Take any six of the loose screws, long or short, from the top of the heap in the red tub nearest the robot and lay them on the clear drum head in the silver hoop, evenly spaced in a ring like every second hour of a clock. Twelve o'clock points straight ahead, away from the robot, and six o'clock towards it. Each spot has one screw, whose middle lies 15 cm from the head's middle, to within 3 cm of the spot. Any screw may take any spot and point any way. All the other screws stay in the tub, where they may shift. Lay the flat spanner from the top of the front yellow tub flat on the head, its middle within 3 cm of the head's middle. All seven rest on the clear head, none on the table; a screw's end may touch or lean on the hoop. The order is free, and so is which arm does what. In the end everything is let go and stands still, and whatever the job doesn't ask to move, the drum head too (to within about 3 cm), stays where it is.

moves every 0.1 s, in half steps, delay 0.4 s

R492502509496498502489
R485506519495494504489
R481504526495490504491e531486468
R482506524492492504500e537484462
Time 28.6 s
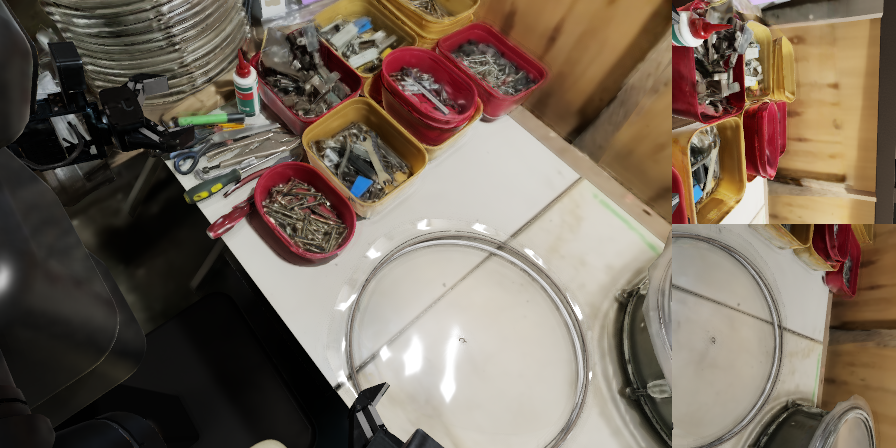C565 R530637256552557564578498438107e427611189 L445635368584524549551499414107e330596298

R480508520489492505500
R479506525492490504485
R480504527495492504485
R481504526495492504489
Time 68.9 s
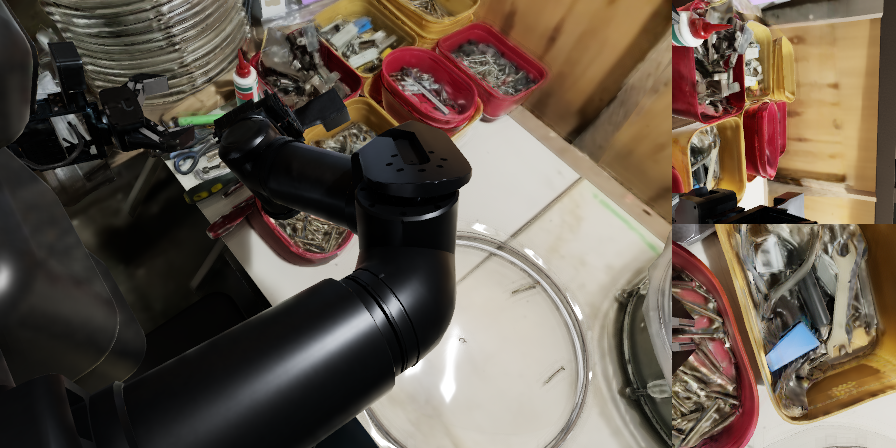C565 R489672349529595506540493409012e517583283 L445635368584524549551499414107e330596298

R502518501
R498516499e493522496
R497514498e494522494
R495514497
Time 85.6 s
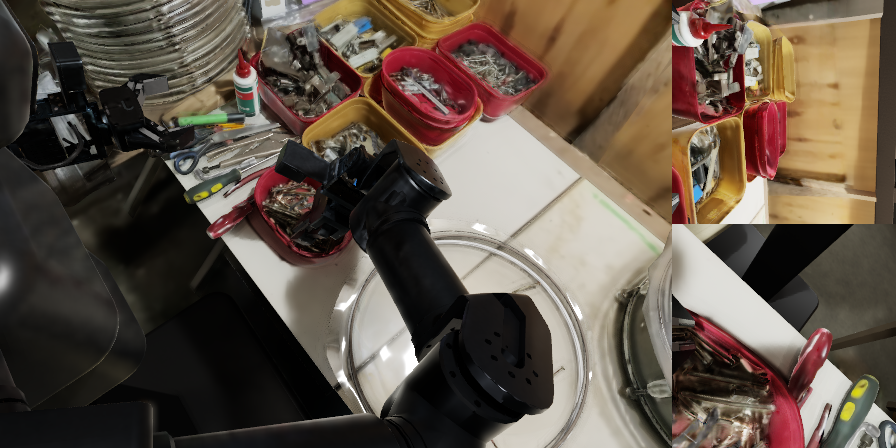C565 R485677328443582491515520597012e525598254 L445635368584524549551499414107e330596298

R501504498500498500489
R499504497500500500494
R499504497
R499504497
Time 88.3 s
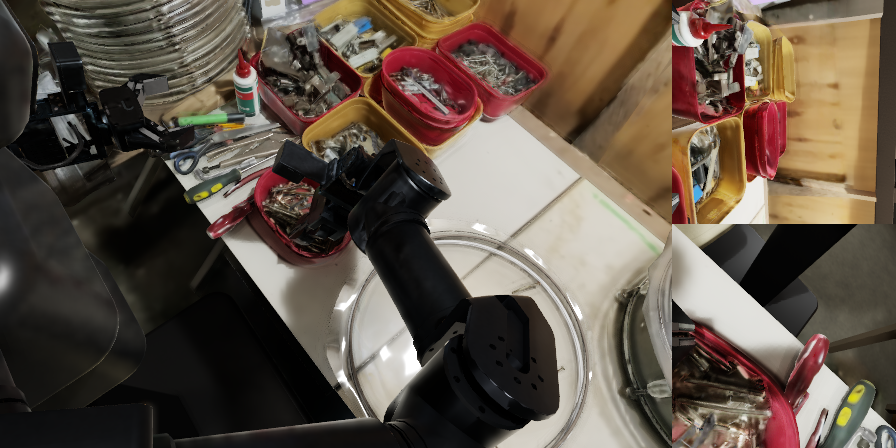C565 R485675327443582491514521597005e526597253 L445635368584524549551499414107e330596298

R503466507
R504462508
R503462507
R504474505
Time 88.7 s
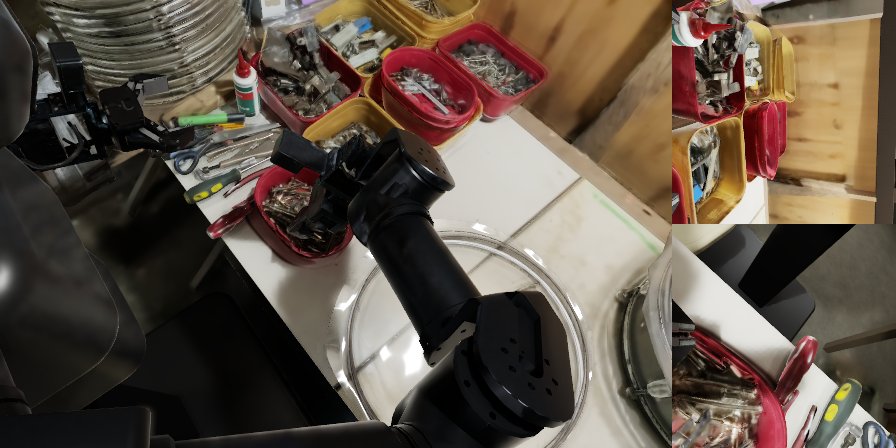C565 R485670327443582491514521597005e527595253 L445635368584524549551499414107e330596298

R502488504
R502494504
R501494503
R501496503
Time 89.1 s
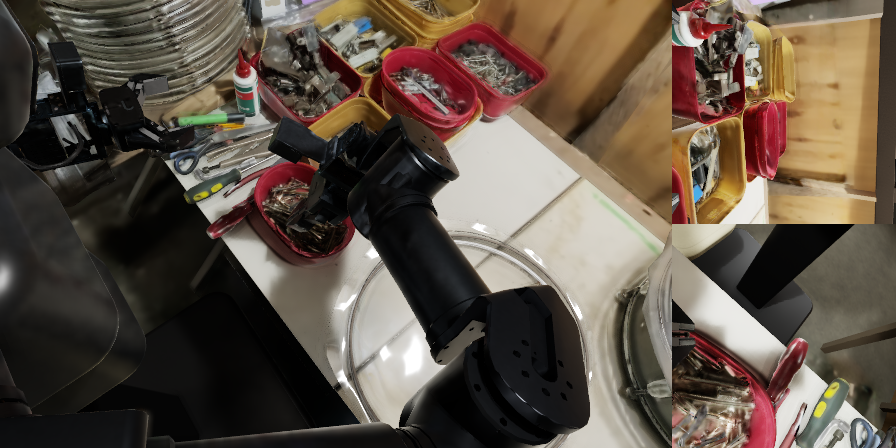C565 R485663328443582491514520597005e528592252 L445635368584524549551499414107e330596298

R501494503
R501496503
hold
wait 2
R503500499e500500500
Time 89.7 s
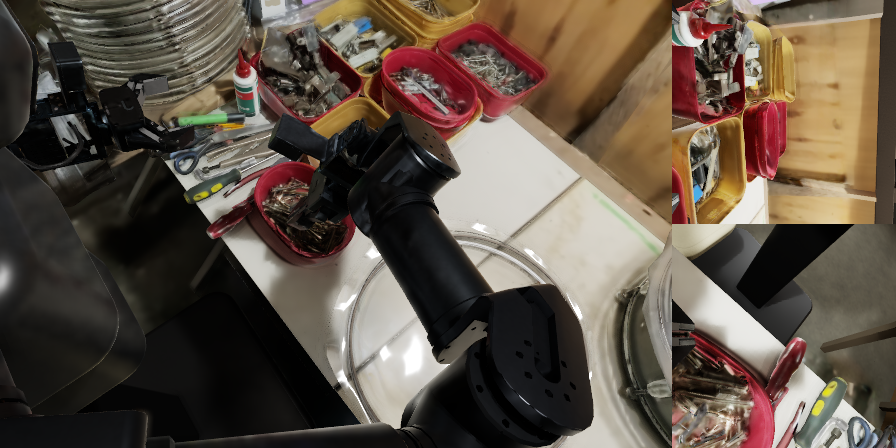C565 R485663328443582491514520597005e528592252 L445635368584524549551499414107e330596298

R507504497501508503496e504498491
R513508494502518504496e508496474
R523514487503526502496e510492459
R529518481505532503496e512490446
R540520476505540503496e512488434
R550522468505548503496e512484424
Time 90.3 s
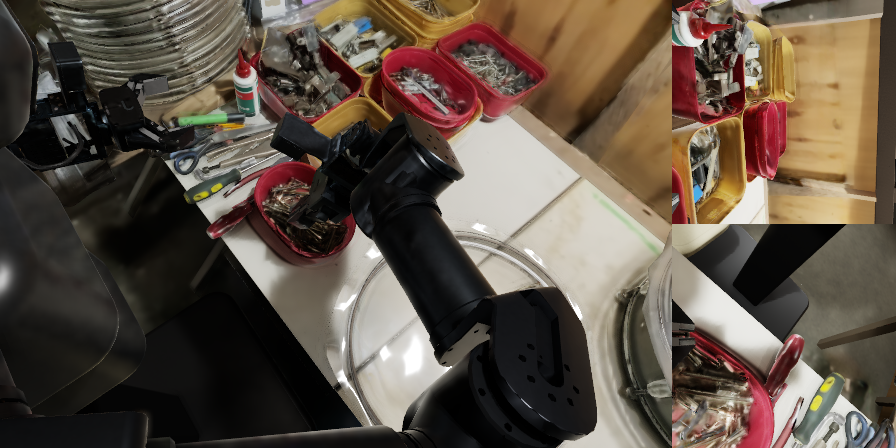C565 R486663328442581494518519596005e529591250 L445635368584524549551499414107e330596298

R558524459504552501496e508480415
R565528449501556498496e504478410
R570526441499560497496e497476407
R574526427496562495496e492474404
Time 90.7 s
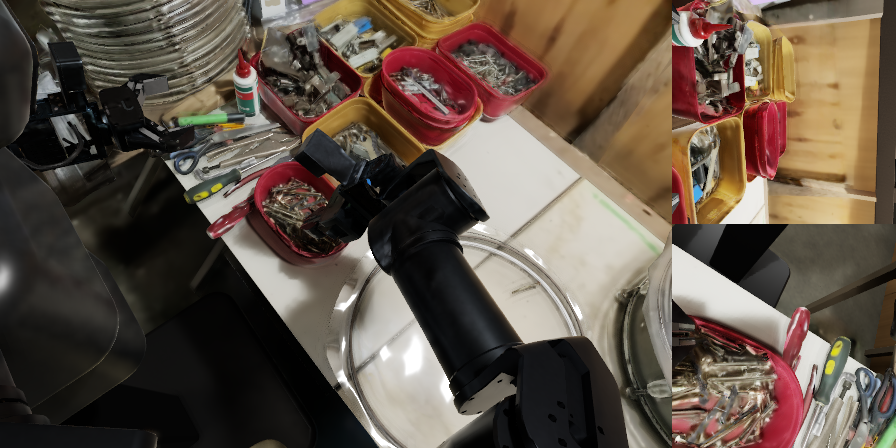C565 R492666326440579514542516589005e531589240 L445635368584524549551499414107e330596298

R578526415493564493496e484470404
R575526403489562491496e479470405
R569524395488560490496e474468409
R559520388486558488496e468468414
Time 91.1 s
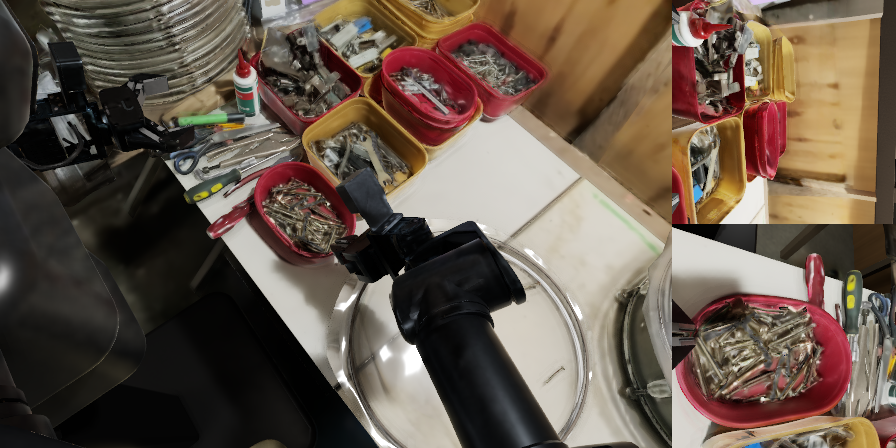C565 R505670317453579539575513565005e531585222 L445635368584524549551499414107e330596298

R548518383483554489496e466470420
R539512387484548492496e465472429
R528510392484542492496e464474438
R520508403484536492496e466478449
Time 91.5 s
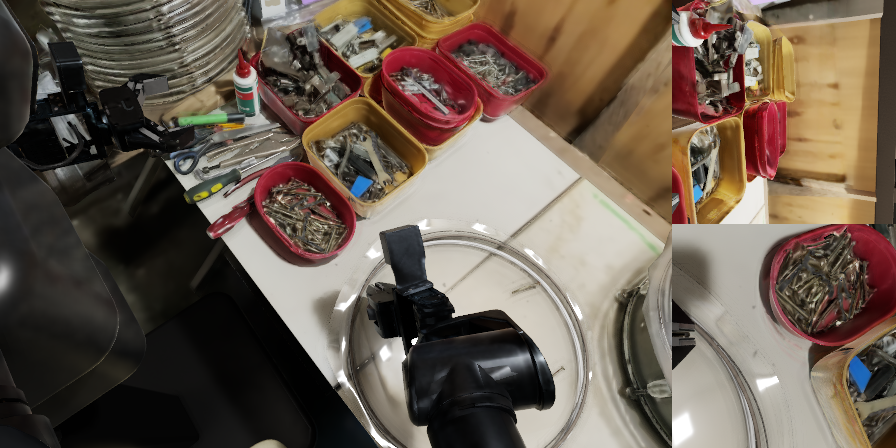C565 R520675299479585549596510525005e527579204 L445635368584524549551499414107e330596298

R511504421487528494496e473482461
R503504440491520496496e478486471
R501502462494512498496e487492484
R500500486e494496494
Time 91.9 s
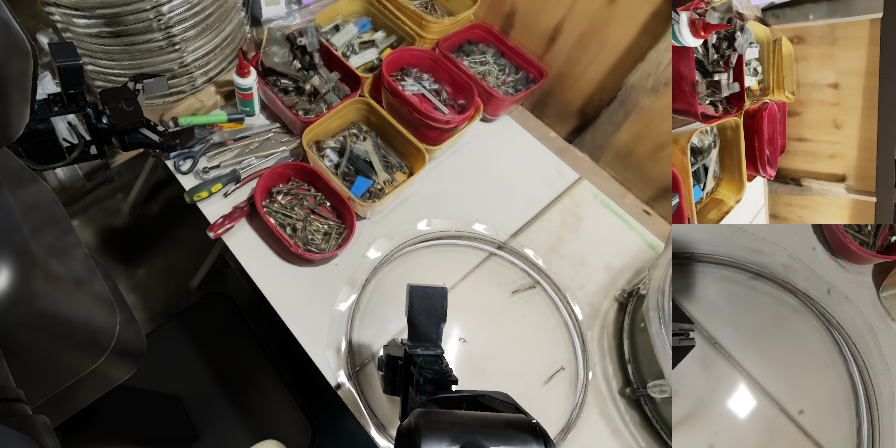C565 R528677277501590543599503490005e521574191 L445635368584524549551499414107e330596298

R501500496
hold
hold
hold
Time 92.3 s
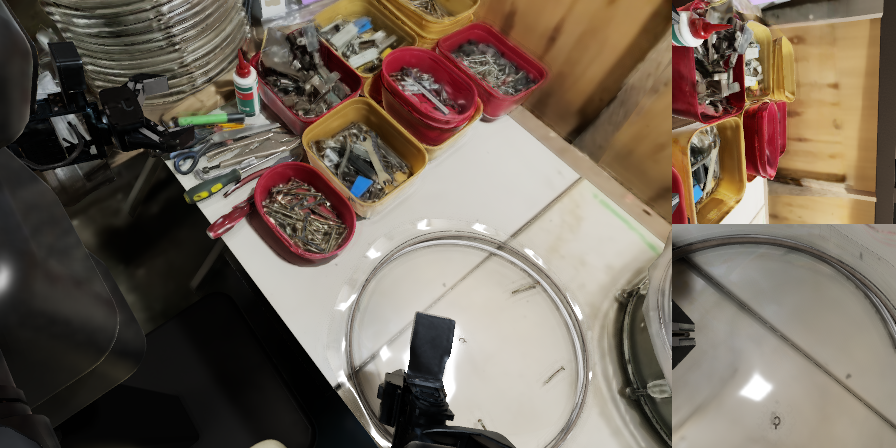C565 R529678267508593537598500478005e517571186 L445635368584524549551499414107e330596298

hold
R498512499
R498520499
R498524499
R498522499
R500520500
R499520497
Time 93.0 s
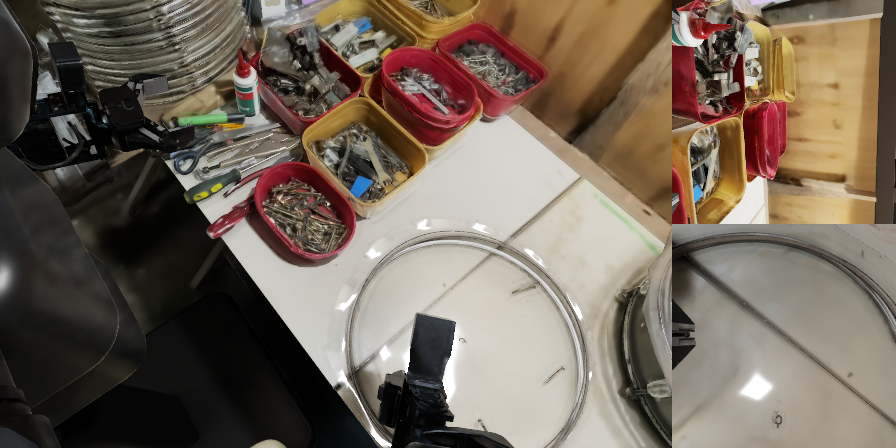C565 R529679267509593537597500478005e517572186 L445635368584524549551499414107e330596298

R499516497
R498510499500500500514
R500504500500500500507
hold
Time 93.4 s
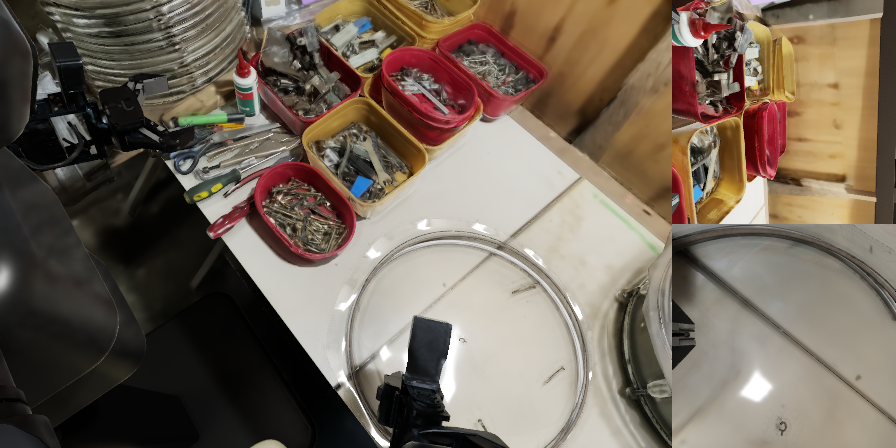C565 R529682267508593537597500478005e518573187 L445635368584524549551499414107e330596298

hold
hold
hold
hold
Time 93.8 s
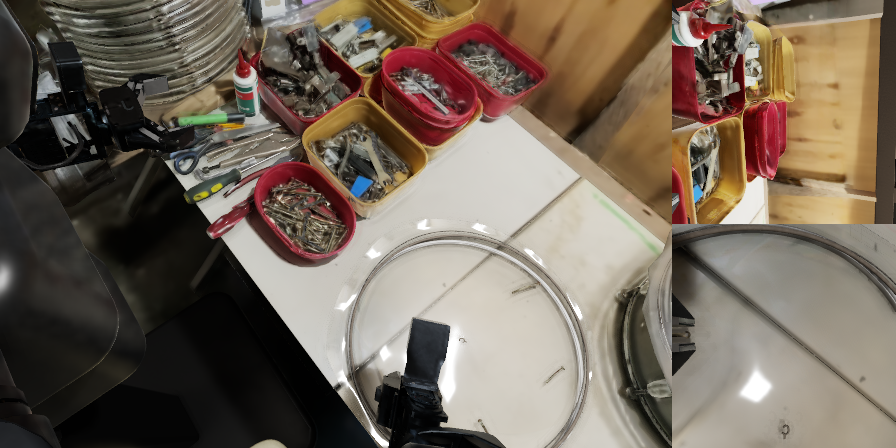C565 R529684267508593537598500478013e518574188 L445635368584524549551499414107e330596298

hold
R500488500
R500476500
R502478504
R504476505
R501472503
R502476504
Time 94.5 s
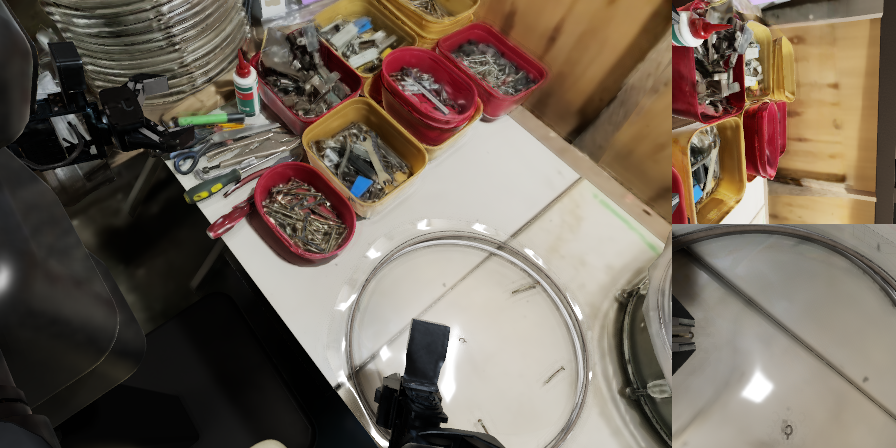C565 R529683266508593536597500478012e518573188 L445635368584524549551499414107e330596298

R502488504
R502496501
hold
hold
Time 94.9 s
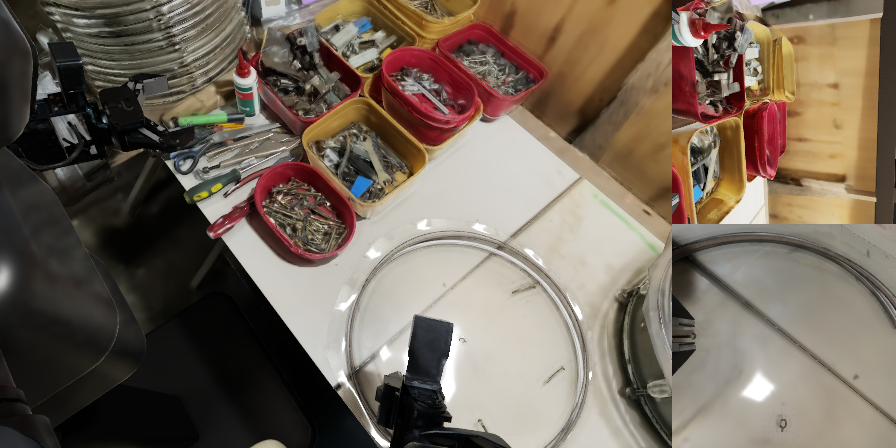C565 R529679267508593536597500478012e517572186 L445635368584524549551499414107e330596298

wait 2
R500498512e506502506
R499498542504500498500e518512524
R495494585507500493500e535522549
R483492618510502492500e547532574
R468486644512502493500e553538594
R455478657511502495500e551544612
